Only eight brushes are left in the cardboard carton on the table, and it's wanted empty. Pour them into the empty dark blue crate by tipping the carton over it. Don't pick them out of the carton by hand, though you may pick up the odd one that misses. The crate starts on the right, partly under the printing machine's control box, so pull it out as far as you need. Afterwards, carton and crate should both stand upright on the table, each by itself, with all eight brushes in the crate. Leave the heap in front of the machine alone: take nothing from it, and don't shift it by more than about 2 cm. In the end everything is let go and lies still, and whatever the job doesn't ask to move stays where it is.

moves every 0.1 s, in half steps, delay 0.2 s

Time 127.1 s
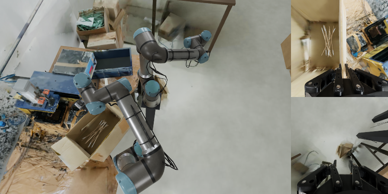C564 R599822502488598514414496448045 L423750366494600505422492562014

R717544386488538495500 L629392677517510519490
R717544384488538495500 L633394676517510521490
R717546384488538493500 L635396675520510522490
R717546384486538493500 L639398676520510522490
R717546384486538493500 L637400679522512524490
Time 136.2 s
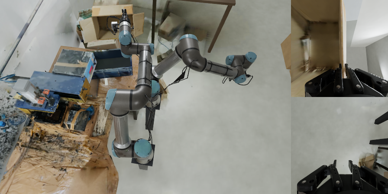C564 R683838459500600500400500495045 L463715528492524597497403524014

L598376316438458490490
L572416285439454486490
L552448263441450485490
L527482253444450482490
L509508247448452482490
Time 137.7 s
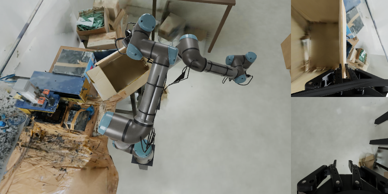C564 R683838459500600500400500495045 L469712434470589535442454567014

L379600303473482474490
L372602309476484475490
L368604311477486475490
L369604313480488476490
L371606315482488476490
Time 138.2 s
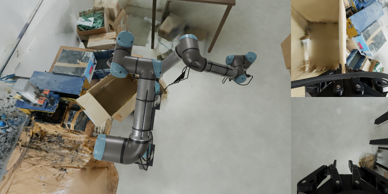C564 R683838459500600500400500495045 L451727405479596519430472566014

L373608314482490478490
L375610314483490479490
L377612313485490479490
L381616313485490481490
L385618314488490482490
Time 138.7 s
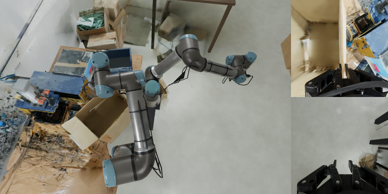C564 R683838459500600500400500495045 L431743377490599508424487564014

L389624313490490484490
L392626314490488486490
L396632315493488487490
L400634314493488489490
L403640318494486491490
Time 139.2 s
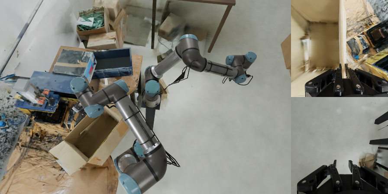C564 R683838459500600500400500495045 L413761350498600501420497560014

L403644320496486493490
L402648324497486495490
L401652328497484497490
L400658333500484498490
L399662337500482498490
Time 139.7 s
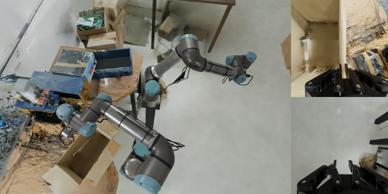C564 R683838459500600500400500495045 L397782324501600499416502554014

L399666343500482500490
L398668348500482502490
L406664364501484504490
L415658378501484504490
L436638404500488502490
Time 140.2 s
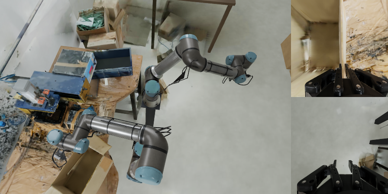C564 R683838459500600500400500495045 L381806301501600499411502546014

L451618425500490502490
L469598450502494500490
L479582466
L489558480
L495538489
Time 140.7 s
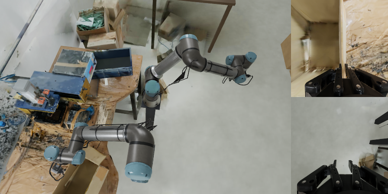C564 R683838459500600500400500495045 L373824289500600500409500541014

L501522494
L501510496
L503506497
hold
hold
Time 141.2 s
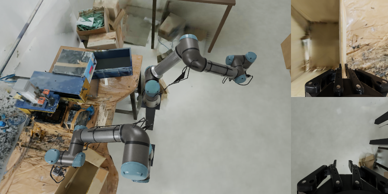C564 R683838459500600500400500495045 L372829288500600500409500541014

hold
L500496502
L500496502
L500496502
L498496500
L498496500
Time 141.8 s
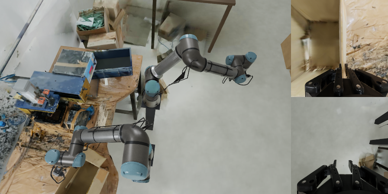C564 R683838459500600500400500495045 L372830288501600500409501541013

L498496500
hold
hold
hold
hold
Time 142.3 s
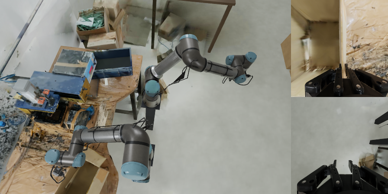C564 R683838459500600500400500495045 L372829288501600500409500541013

hold
L500502500498500500536
L500502500498500500536
L500500500500500500536
L500500500500500500536
L500470500500500500525
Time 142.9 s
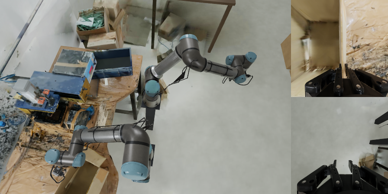C564 R683838459500600500400500495045 L372829288500600500409500541024

L500440500500500500511
L500400500
L500368500
L500360500
L500362500
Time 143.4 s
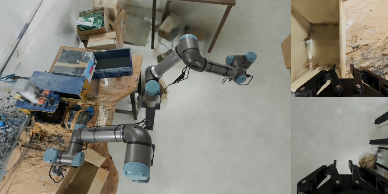C564 R683838459500600500400500495045 L372821288500600500409500541050

L502398500
L502432500
L502460500
L500480500
L500490500
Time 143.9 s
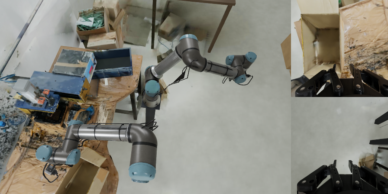C564 R683838459500600500400500495045 L372805288500600500409500541050

L500496500
hold
hold
hold
hold
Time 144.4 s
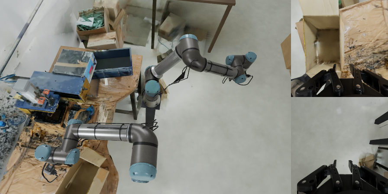C564 R683838459500600500400500495045 L372804288500600500409500541050

hold
hold
hold
hold
hold
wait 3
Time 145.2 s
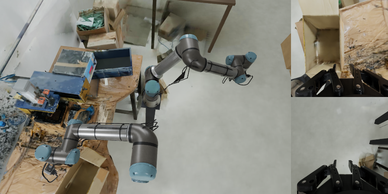C564 R683838459500600500400500495045 L372804288500600500409500541050

hold
hold
hold
hold
hold
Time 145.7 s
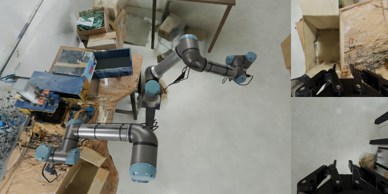C564 R683838459500600500400500495045 L372804288500600500409500541050

done
